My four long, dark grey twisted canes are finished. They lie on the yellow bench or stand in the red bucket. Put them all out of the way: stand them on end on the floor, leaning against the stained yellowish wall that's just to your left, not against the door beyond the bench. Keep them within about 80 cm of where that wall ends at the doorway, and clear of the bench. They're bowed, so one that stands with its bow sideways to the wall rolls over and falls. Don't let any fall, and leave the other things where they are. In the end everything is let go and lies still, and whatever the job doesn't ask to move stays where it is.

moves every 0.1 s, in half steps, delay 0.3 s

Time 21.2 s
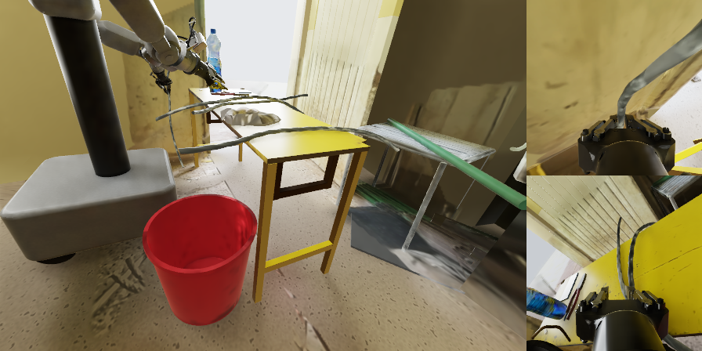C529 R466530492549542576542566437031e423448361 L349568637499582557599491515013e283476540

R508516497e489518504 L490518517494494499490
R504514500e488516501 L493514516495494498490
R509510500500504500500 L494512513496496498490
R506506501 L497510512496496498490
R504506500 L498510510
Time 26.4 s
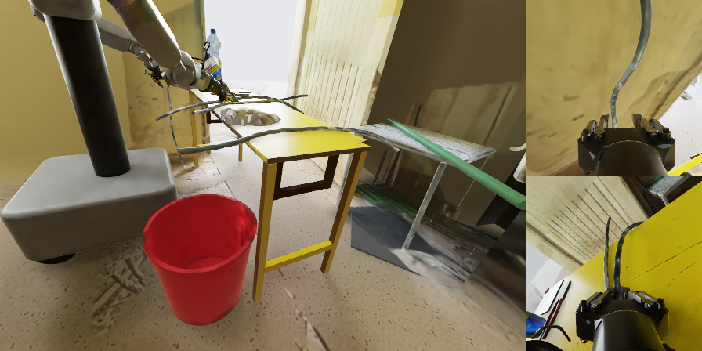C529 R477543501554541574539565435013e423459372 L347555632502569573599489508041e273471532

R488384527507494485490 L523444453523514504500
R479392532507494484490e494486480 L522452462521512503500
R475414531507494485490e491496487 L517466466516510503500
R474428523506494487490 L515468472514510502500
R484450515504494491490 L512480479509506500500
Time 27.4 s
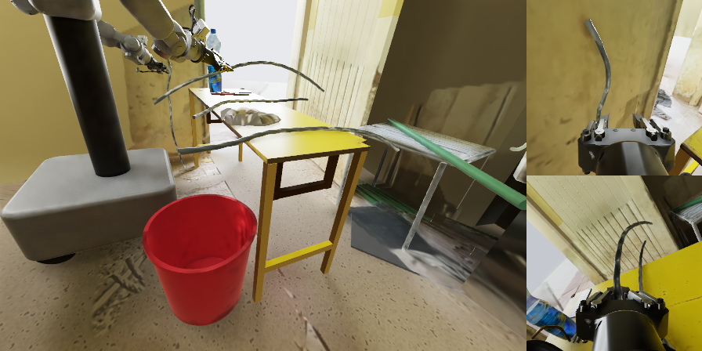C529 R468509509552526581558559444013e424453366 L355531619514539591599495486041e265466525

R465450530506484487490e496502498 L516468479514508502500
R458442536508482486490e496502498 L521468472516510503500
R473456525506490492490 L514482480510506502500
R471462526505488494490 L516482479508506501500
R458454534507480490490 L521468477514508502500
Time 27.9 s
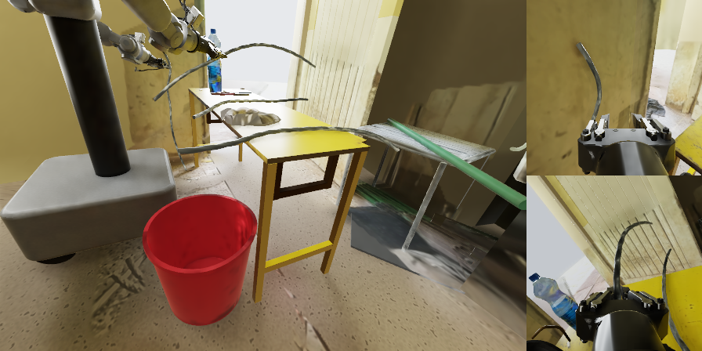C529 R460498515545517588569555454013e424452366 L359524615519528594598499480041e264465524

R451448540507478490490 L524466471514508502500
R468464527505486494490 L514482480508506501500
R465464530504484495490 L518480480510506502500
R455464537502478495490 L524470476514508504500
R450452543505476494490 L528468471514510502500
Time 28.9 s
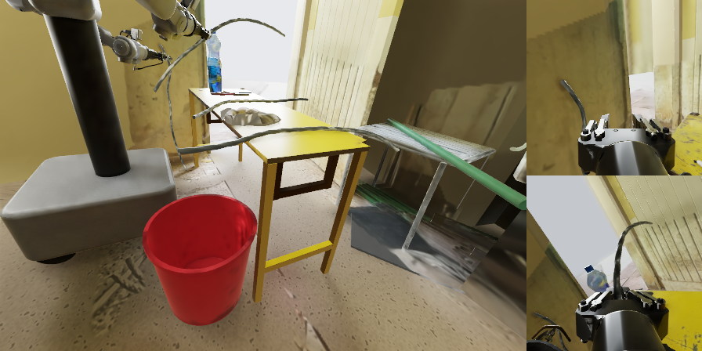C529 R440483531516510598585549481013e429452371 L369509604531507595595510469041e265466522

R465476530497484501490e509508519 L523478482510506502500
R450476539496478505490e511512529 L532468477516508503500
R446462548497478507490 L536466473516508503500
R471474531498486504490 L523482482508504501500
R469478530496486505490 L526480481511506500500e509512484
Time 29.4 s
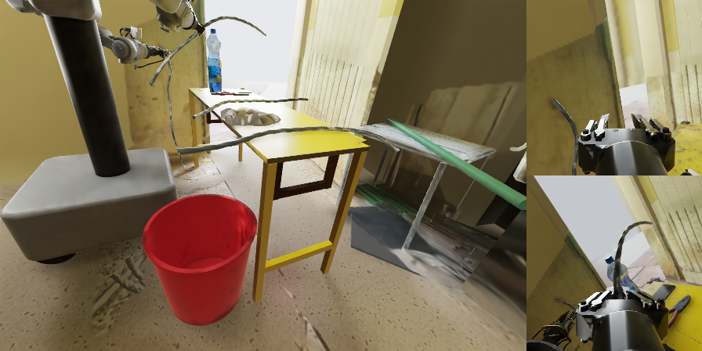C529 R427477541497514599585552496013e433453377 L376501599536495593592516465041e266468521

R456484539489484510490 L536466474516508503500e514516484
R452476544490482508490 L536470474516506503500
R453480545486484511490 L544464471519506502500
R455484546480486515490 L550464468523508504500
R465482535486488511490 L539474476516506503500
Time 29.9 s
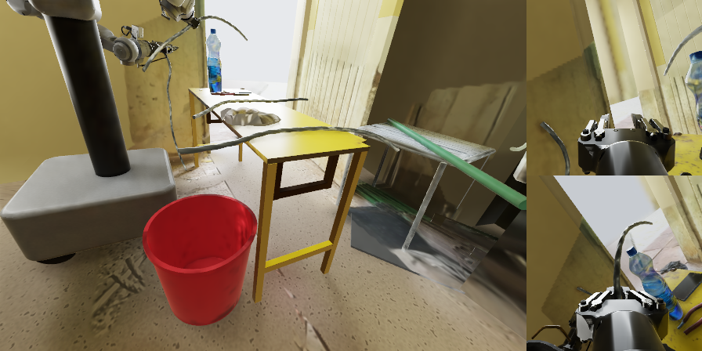C529 R416474550481522596581559503013e438454388 L384494593542484589590523462041e269471520

R473484532486492511490 L536478479516506503500
R473496530479494512490 L539472476519506502500e522518490
R472486529484492510490 L535478481516504503500e522518486
R483488523487496509490 L528484486514502502500
R490494517485498509490e527468538 L525484489515504500500
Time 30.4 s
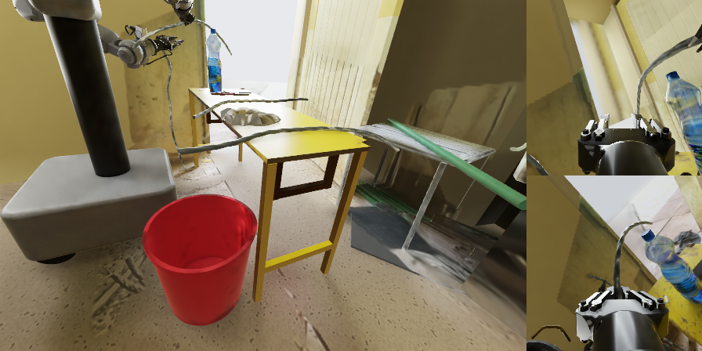C529 R405472558468535588572569499013e443453401 L395486586547470583587532462041e274475520

R489494515486498507490e530460535 L522488490513504501500
R494496513489498506490 L518492490511502500500
R491498509491498505490 L515492491509502500500
R497498507e518470515 L511498496
R495496506494500504490e523460517 L508496497506502501500e508506493
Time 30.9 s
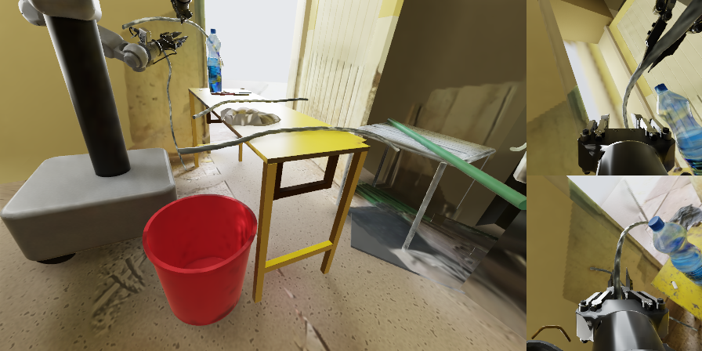C529 R402472562463543583567574492013e448448411 L400482584549461578586537465041e278478520

R496498505488500508490 L511492494511502500500e510508492
R497498507486500507490 L512494497513500501500
R497494507489498506490 L512494499511500500500
R499492506e513470515 L506498501
R505494504e510476507
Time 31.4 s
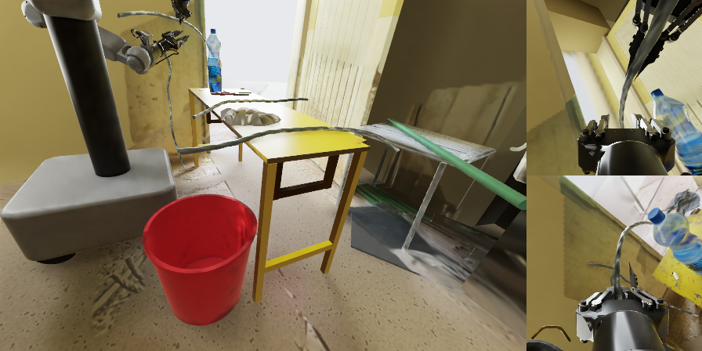C529 R400472563461548579563576485013e451443415 L402481583550455574585540466041e280479520

hold
hold
hold
hold
hold
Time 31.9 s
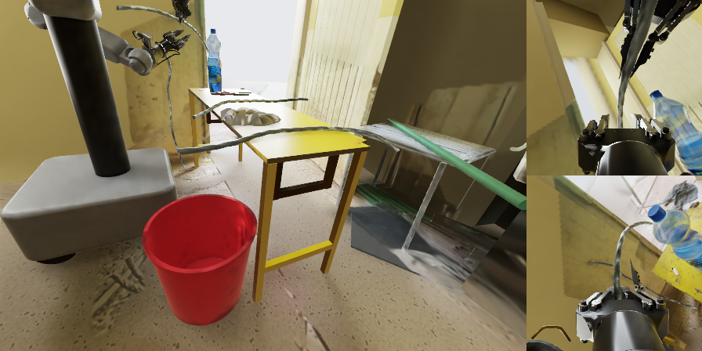C529 R400472563460549577562577484013e452439418 L403480583550454573585541467041e282480521

hold
L516488523
L530476544498500499500
L521474540
Re512472503 L520476533
Re514466504 L526480540499498497500
R501504498 L521478536
R498504499 L512486523
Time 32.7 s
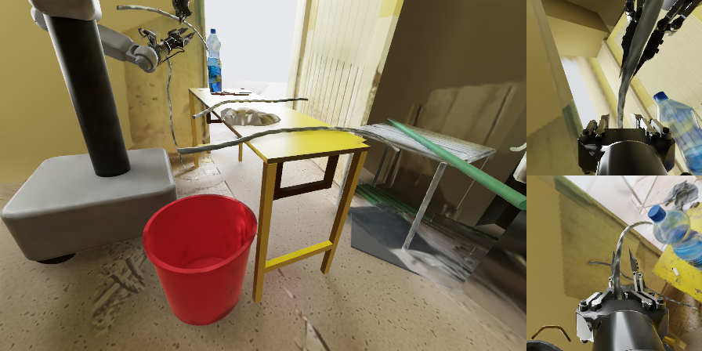C529 R400471564460549578562577484013e453438418 L409476591550454573585540467041e285482524

L504498511499500502482
Re507482503 L500500504499500502482
Re505482502 L499500502500500500488
hold
hold
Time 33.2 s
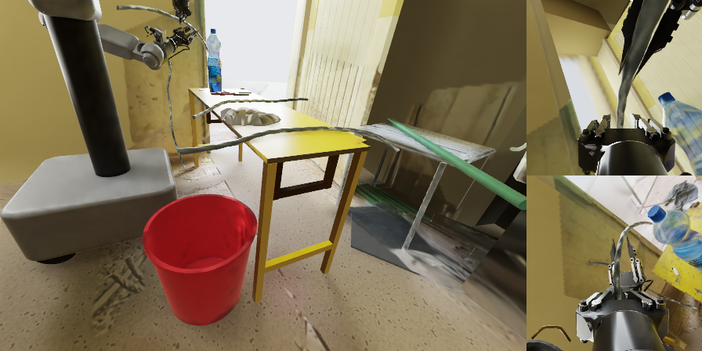C529 R400471564460549577562577484013e454436418 L411474595550454574586539467026e288483526

hold
hold
L499500502500500500476
L500500500498500499476
L500500500500500500487
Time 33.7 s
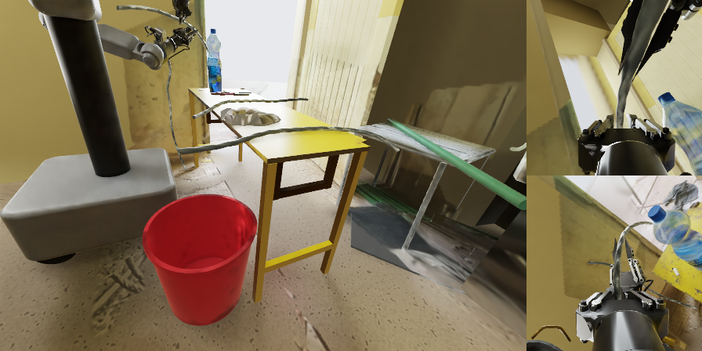C529 R400471564460549577562577484013e455434418 L411474595550454574586539467024e288483526

L500500500500500500489
L500500500500500500488
L500500500500500500489
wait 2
R500500500500500500530
R500500500500500500530
R500500500500500500525
R500500500500500500508
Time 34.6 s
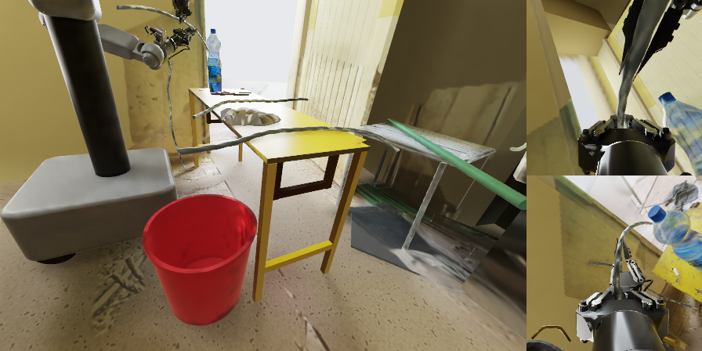C529 R400471564460549577562577484025e455434418 L411474595549454574586539467013e288483526

hold
hold
hold
hold
hold
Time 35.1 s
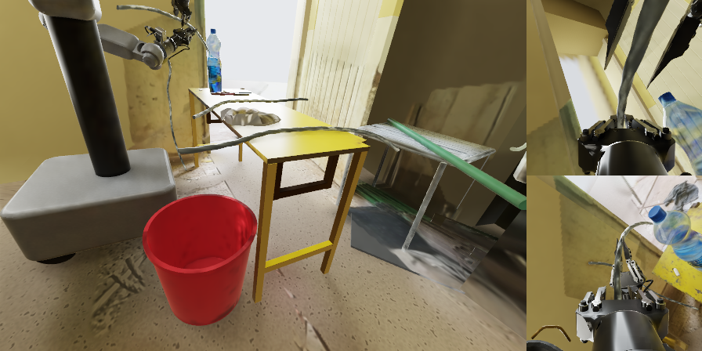C529 R400471564460549577562577484041e455433417 L411474595549454574586539467013e287483525

hold
R506492487 L482510496496494500490
R511486476 L466522493488488501490
R519490467502504496500 L451536491484484502490
R521500463503508493500 L443540494482482501490e483496470
R518506464502508495500 L449538497484482502490e484494477
R516518465502506495500e497492459 L456538496483486503490
R521528468502508490500e497496459 L452546498481486503490
R519528467500508489500 L449546501481484503490
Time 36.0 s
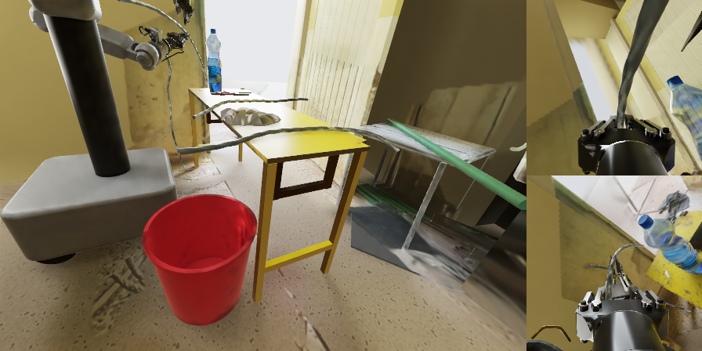C529 R407471555466549581564575482041e454432407 L398484594538466586590537475013e284482517

R515526467500506491500 L450548504481486503490
R518530469500506491500 L451548506481488503490
R520532470500506491500 L450552508480488504490e482488492
R518532469498506490500 L454552510479490504490e480486500
R518532469498506490500 L458552510479492504490
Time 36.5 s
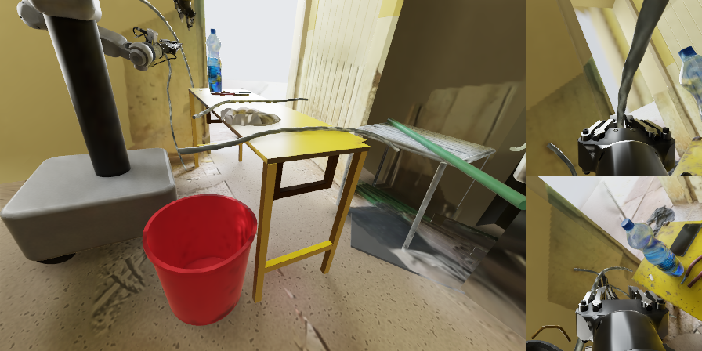C529 R413476549476550583569569478041e453432399 L387495595528481594591535480013e281480511

R518530469498506490500 L456554509479492504490
R509520480497502497500 L473530506488496501490
R508520482496502494500 L474530508488498501490e484488510
R518526475496504489500 L466546511479496502490e480486515
R521532468496506489500e486510472 L459556512477496503490
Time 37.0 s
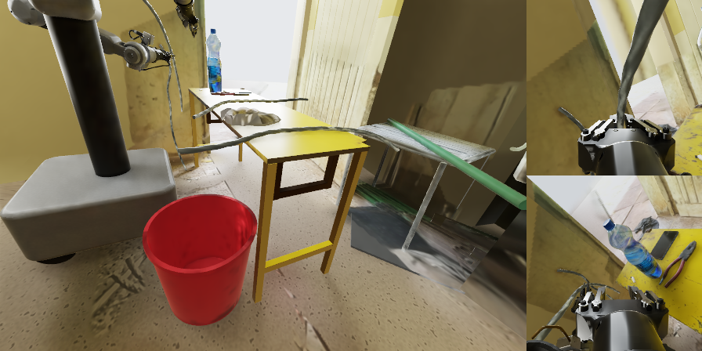C529 R419484542485553583574562473041e451432391 L376510598521501598592534480013e276477510

R508520482498504495500e490512482 L477528507488498501490
R507518484498502495500 L476530509488496501490
R519522478495504491500 L470548513480496500490
R523534469493506490500 L462558516478496501490e480482524
R508518482498502495500 L477530512489498500490e484486530
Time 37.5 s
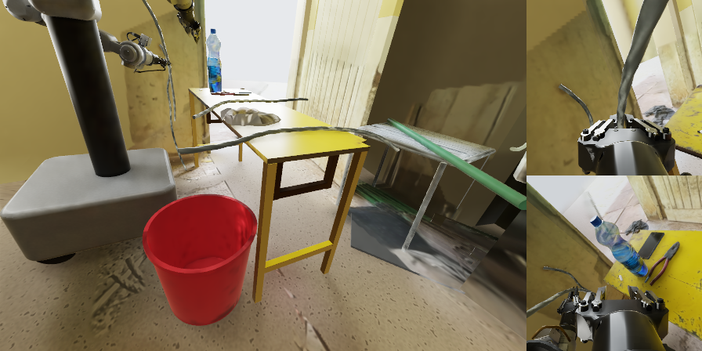C529 R425489536493556582577555468041e449433387 L368522600518517597592532478013e273474512

R508520482496502494500 L482528511489500500490
R517526477495504491500 L472554509480498500490
R520534470493506490500 L462558516480496500490
R511520481496504494500 L477534512489498500490
R508518482496502494500 L477534512487498499490e493490516
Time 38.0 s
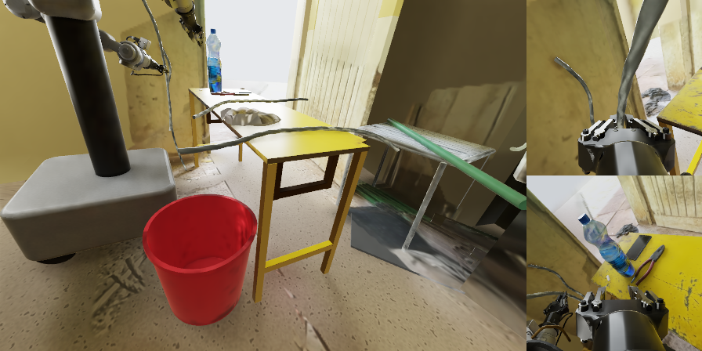C529 R430496530502560580580547463041e448432384 L361534603515533593593527475013e270472515

R517526477493504490500 L472552514481496498490e491490520
R522534470492504490500 L465558519480496500490
R508520482496502494500e492510490 L479534512489498500490
R513522482496504494500e492512490 L476536513490496498490
R519526478493504490500 L475554513482494496490
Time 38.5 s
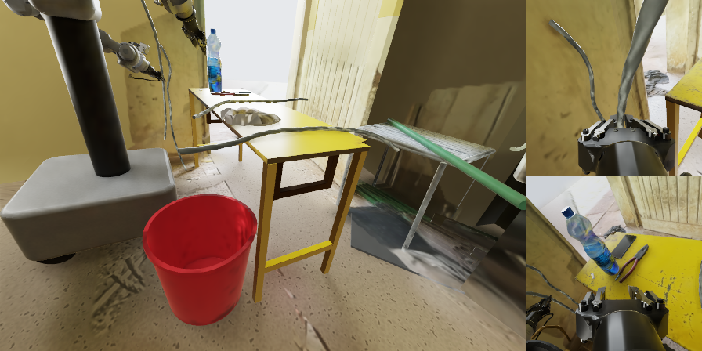C529 R435502525509563577582539458041e446432381 L355546606514547587594522474013e268470517

R523532473492504490500 L465562519479492497490
R513522482494502495500 L482532516490496498490
R515524481494504495500 L482534516491496496490
R522528475493506490500 L478552514484494493490
R525536469492506490500 L466562522482490496490
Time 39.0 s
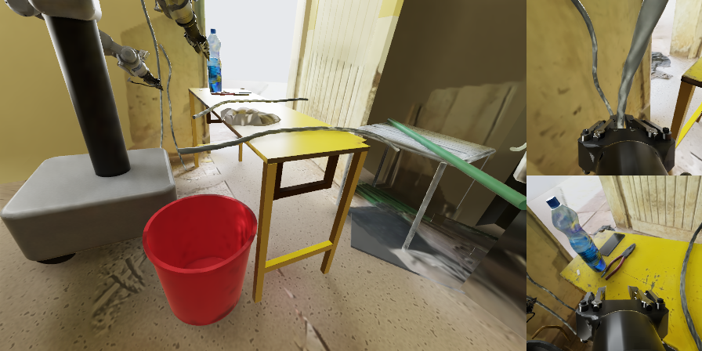C529 R440507520516566574583531454041e445433379 L349558609512558581596515476013e268470519

R513524482494504495500 L481534518490494498490
R515522482494504495500 L484534517491492496490
R521530479493504492500 L479552517485490493490
R525536474492506490500 L470564522483488494490
R515524482494504495500 L480538515491492496490
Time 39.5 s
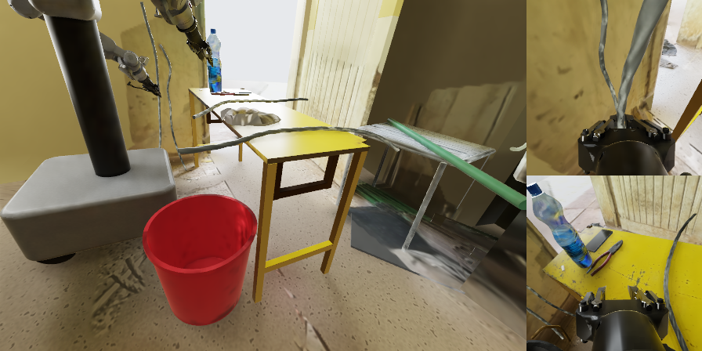C529 R445513515524568569583522449041e445434379 L344571612510568573598507481013e270471520

R511524485494504495500 L482536516493490497490
R521530479491506491500e493518501 L479554517487486494490
R522536475491506491500e491520500 L472564523485484493490
R515520487495504496500 L482538516491490496490
R517520488494504495500 L482538516493488497490
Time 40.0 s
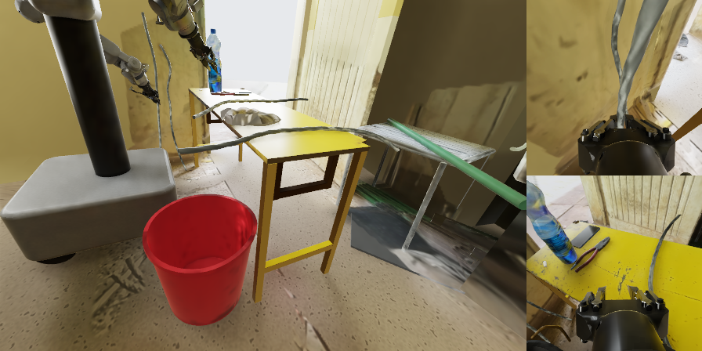C529 R450519510532571563582513444041e444435379 L339582615507575566599501489013e274474522

R522530481491506491500 L481554518490484493490
R524538476489506491500 L474564523488480492490
R513524486494504495500 L482538516493488497490
R517524488495504496500 L483536519495488498490
R520530485492506494500 L481548522492484494490
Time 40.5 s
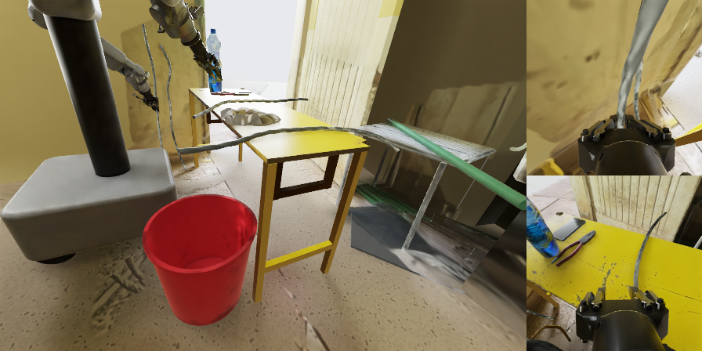C529 R456526505540572556580502440041e444439381 L333596620502581559600495503013e282479525

R522534481490508493500 L476552524491482496490
R513526491494506495500 L481540518495488498490
R511524494495504496500 L485530518496492498490
R510520498495504496500 L485524518498494499490
R510518498496504498500 L489520519498494499490
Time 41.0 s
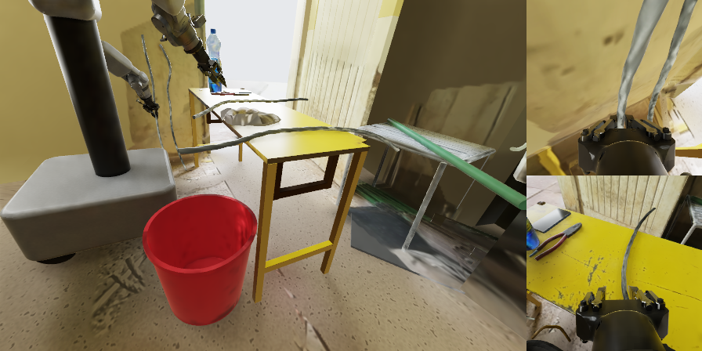C529 R461532502546573550577495436041e444441383 L329606624499584554599492514013e289483528

R506514501496502498500 L492516514
R507512499 L494512513500496500490
R503510499498502499500e494514504 L493510510
R503512497e494514504 L496510509498498499490
R502510501498502499500 L495510511
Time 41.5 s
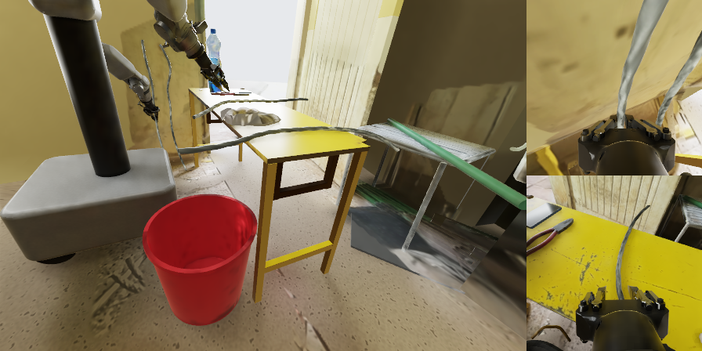C529 R464535502550573547575492434041e444443386 L326611627497585552598492519013e294484532

R505508502 L497510512501496498490
R502506501 L499506508
hold
hold
hold
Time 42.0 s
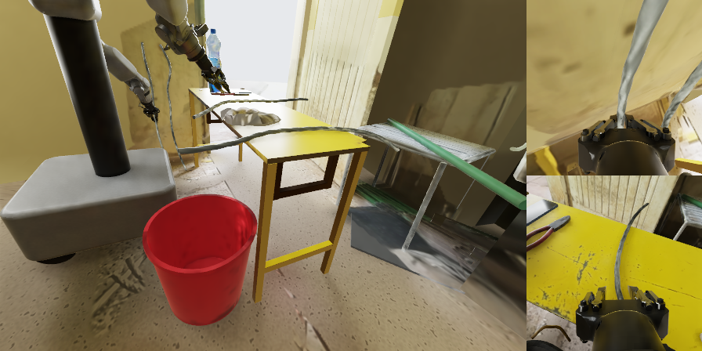C529 R465537502551573545574490433041e443445387 L325614629496585552597491521013e297485534

hold
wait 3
L497504501
L496508505
L493512506
L492512507499500502490
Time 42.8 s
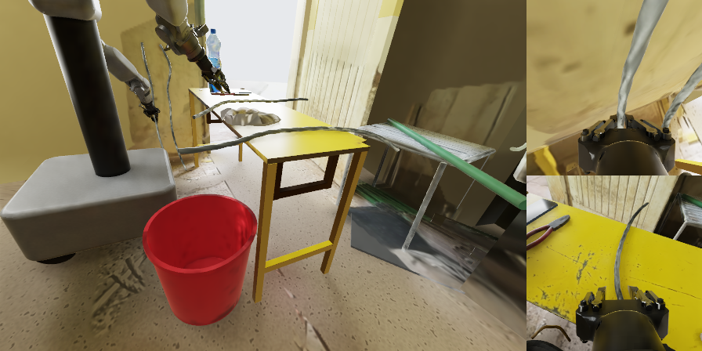C529 R465537502551574545574490433041e443445387 L325614629497585552597491521013e298485535

L492512507
L493510506
L494510504
L495510502
L499510502
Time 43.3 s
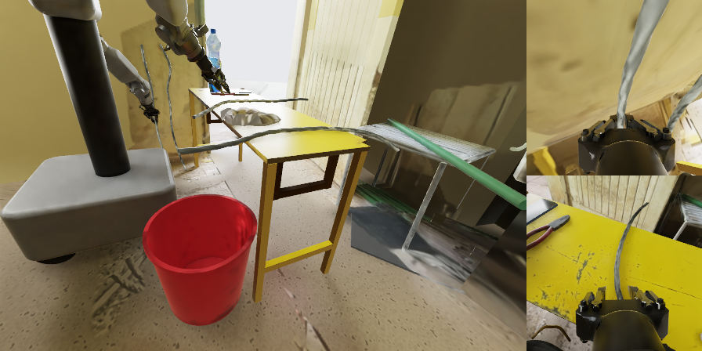C529 R465537502551574545574490433041e443445387 L324617630496585552597491522013e301485537

L499510502
L500500500
L500500500500500500490
hold
hold
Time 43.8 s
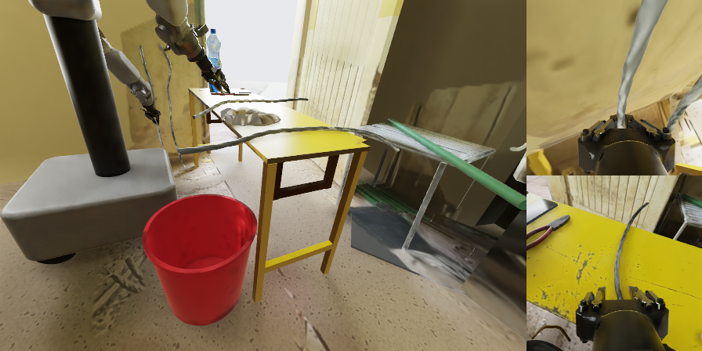C529 R465537502551574545574490433041e443445387 L325618631497585552597490522013e304486538

hold
hold
R503504503499502502500
R506508507
R507508508500500504500
R508508506
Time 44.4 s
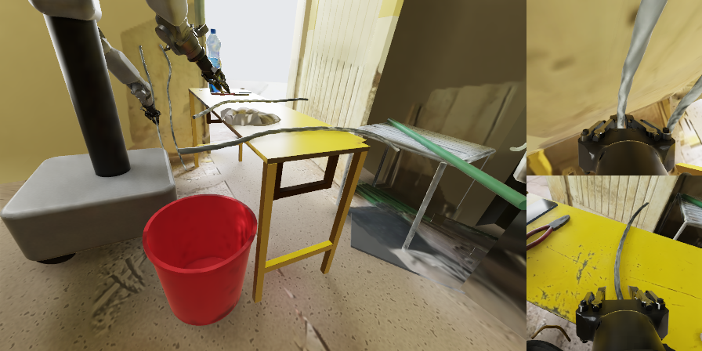C529 R465538502550574545573491433041e443445387 L325618632497585553597490521013e303486538

R513506506501502503500
R509506509502502505500
R509506509
R512508508500500504500
R509508509
